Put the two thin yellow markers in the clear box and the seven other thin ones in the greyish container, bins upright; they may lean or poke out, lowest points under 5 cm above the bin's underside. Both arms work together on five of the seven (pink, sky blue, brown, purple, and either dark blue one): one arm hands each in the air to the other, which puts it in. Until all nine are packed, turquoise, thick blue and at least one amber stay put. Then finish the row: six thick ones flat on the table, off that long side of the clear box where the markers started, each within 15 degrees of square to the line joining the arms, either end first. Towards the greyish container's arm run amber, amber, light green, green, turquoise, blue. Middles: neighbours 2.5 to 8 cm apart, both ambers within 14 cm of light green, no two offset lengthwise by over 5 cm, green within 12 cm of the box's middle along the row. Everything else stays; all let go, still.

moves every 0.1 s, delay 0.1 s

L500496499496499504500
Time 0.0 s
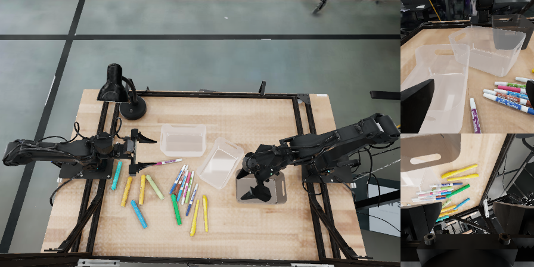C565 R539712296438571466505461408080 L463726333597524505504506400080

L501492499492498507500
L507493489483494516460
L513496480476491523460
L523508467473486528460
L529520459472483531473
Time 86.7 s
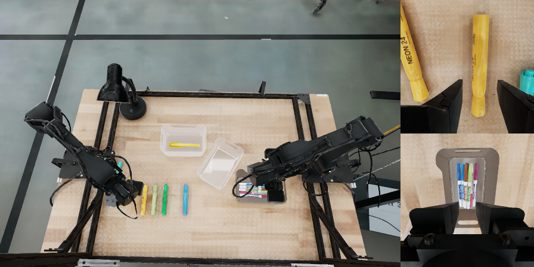C565 R566719304501600501495501400024 L428749304500600500401500516029

hold
hold
L500507502
L500514504500499500500
L500518503
L501519501
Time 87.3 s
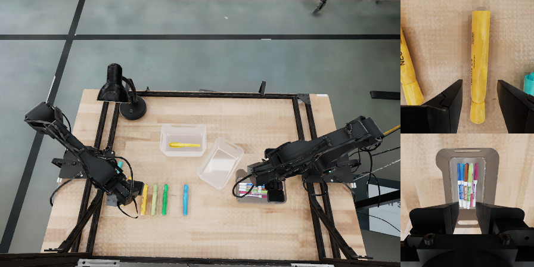C565 R566719304501600501495501400024 L428753305500600500401500515029

L500515500
L500510500
L500504500500500500472
L500501500500500500472
L500500500500500500483
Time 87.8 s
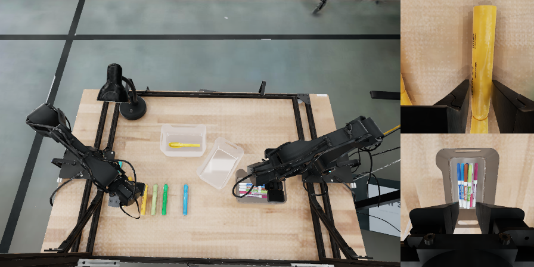C565 R566719304501600501495501400024 L428757305500600500401500515016

L500500500500500500486
L500489500500499500486
L501478499500499500486
L512476488500494501490
L524480477500488500490
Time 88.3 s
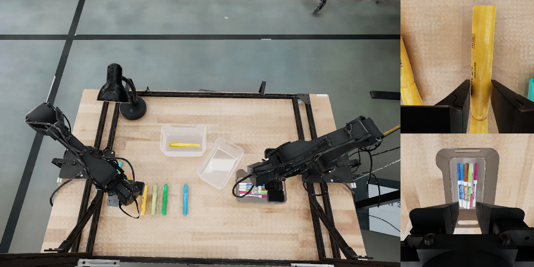C565 R566719304501600501495501400024 L432750302500600500400500510016

L522493479500489500490
L513505488500494500490
L505508496
L502503498
hold
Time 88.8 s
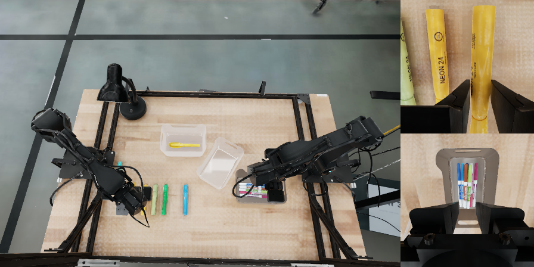C565 R566719304501600501495501400024 L436750297500600500400500502016

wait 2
L500507500
L500515500
L500517500
L500515500
L500509500500500501515
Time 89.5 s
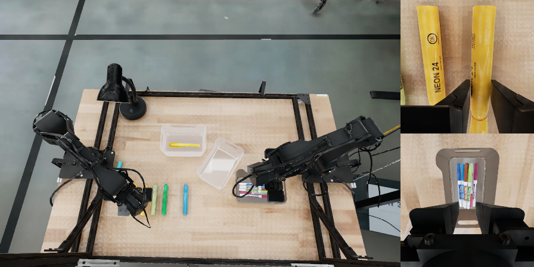C565 R566719304501600501495501400024 L436757297500600500400500502016

L500504500500500500515
L500499500500500500512
L500497500
L498487501
L497478502501501501500
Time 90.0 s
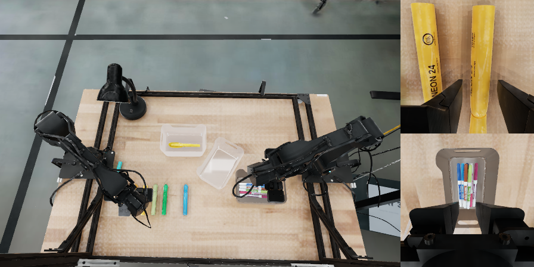C565 R566719304501600501495501400024 L436754297499600500400499502029

L478476512508505507500
L461479521514508512500
L456484523515509514500
L458487523513509514500
L473499515508506509500
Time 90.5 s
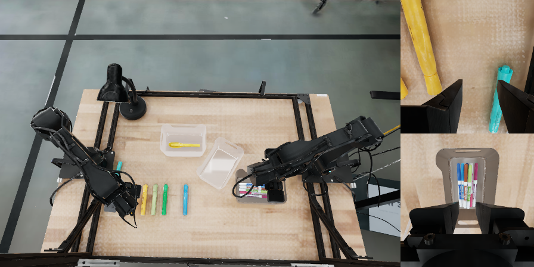C565 R566719304501600501495501400024 L421745305483597520403481512029

L486510509503503505500
L495509503
L498503501
hold
hold
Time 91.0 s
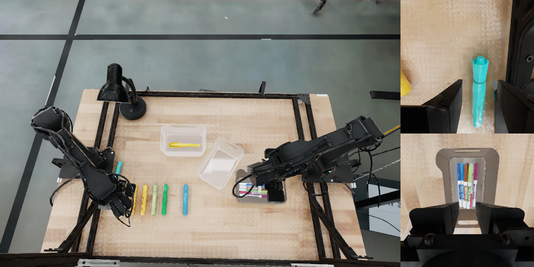C565 R566719304501600501495501400024 L417747308479595523404476513029

hold
L496507501
L492515502
L493519503
L496519503
L497515503
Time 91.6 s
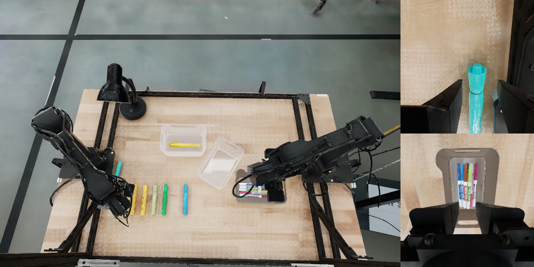C565 R566719304501600501495501400024 L414754309479595523404476513029

L497510503
L499505501500499500471
L501503500500499500471
L501502500500500500483
L500501500500500500485
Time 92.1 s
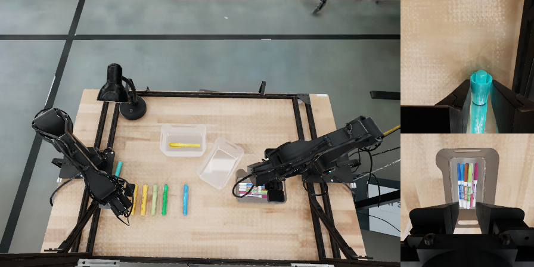C565 R566719304501600501495501400024 L414756310479595523404476513016

L502491499501500500485
L505482496500500500485
L524478488500499497490
L541479483500498495490
L558486479500497493490
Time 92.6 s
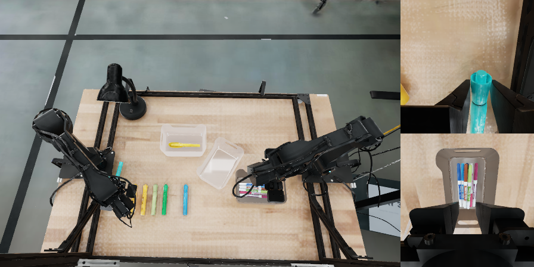C565 R566719304501600501495501400024 L423749305482596523403479511016

L564493478500497493490
L568496477500496493490
L568496477500497492490
L567496477500496492490
L567496477499497492490
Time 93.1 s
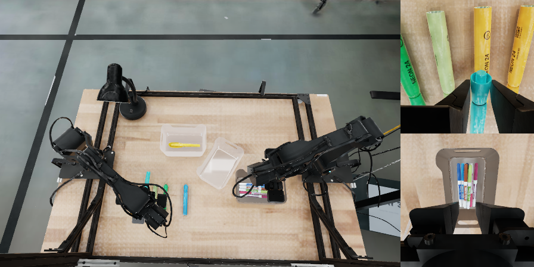C565 R566719304501600501495501400024 L456747293492597522401491505016

L561497479499497494490
L555497481499497494490
L536503488500498496490
L519509493
L507507498
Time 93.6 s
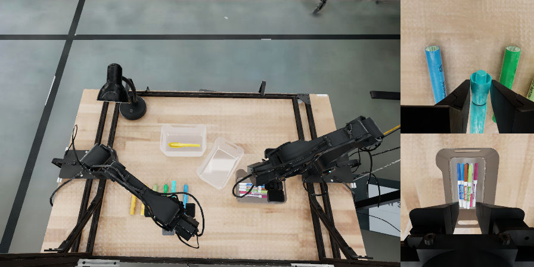C565 R566719304501600501495501400024 L477749285499598521400498501016

L503502499
hold
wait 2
L500507501
L501515500
L500517499
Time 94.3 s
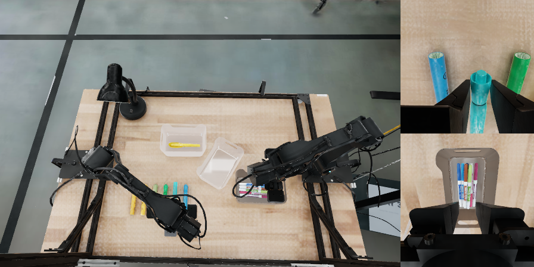C565 R566719304501600501495501400024 L478752285499598521400498501016

L500515500
L500509500500500500514
L500505500500500500514
L500499500500500500512
L500496501
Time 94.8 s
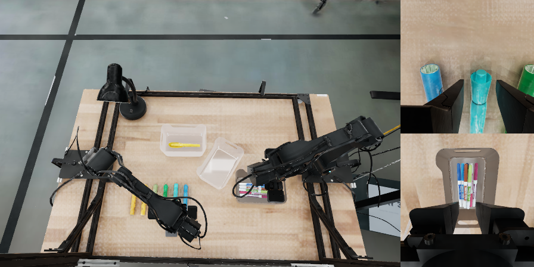C565 R566719304501600501495501400024 L478756285499598521400499501028

L499489500
L499484501
L491470506496500500500
L483459513493501500500
L476452518491501499500
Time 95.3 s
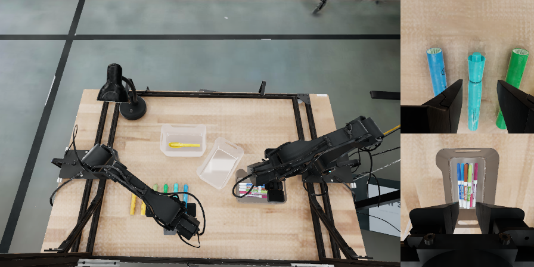C565 R566719304501600501495501400024 L476744287500599517400499501028

L471451520490501500500
L474457518490501500500
L478464515491501500500
L485476510494501501500
L490485507497500500500
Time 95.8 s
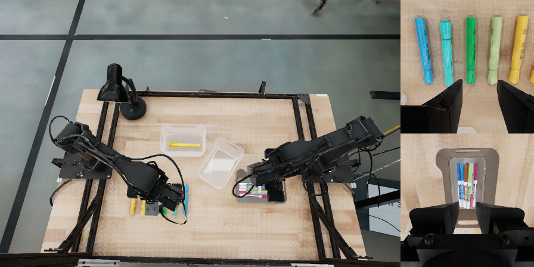C565 R566719304501600501495501400024 L464724296499600501400499503028

L496494503
L498498501
hold
hold
hold
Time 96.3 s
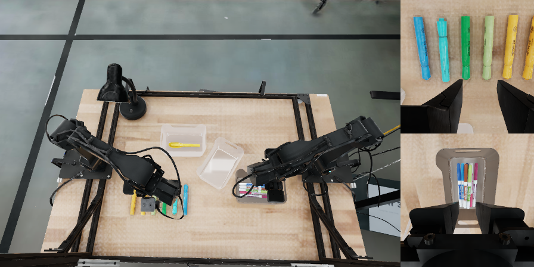C565 R566719304501600501495501400024 L464723296500600501400500503028

hold
hold
hold
hold
hold
